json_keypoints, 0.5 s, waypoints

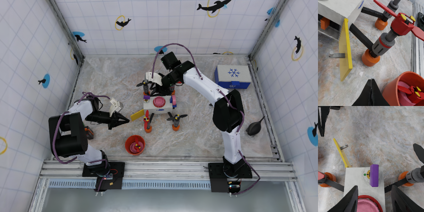R 344 71 180, -5 70 -71, 100 7 0, 37. L 218 197 105, 7 -87 -49, -85 -31 43, 0. Camera -172 14 950, 49 2 -87, 1 -100 -2
{"right": {"points": [349.4, -13.4, 264.8, 315.4, 68.9, 179.5, 372.0, 73.0, 179.7]}, "left": {"points": [210.3, 301.4, 164.1, 209.6, 193.9, 109.8, 226.6, 200.1, 101.1]}}

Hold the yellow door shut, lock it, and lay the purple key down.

{"right": {"points": [349.1, -12.5, 260.5, 315.2, 68.4, 173.8, 371.8, 71.8, 173.4]}, "left": {"points": [209.6, 300.8, 165.3, 208.8, 193.7, 110.3, 226.3, 200.1, 101.5]}}
